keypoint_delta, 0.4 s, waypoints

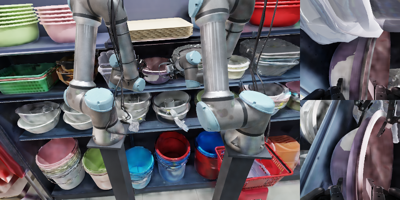R 92 453 1077, -40 54 74, -26 -84 47, 46. L -49 452 1088, 52 54 67, 33 -84 42, 50. Camera 559, -3 53 85, 100 6 0

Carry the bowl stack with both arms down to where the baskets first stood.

R500502501492472515508526485 L500502501489526486510472513
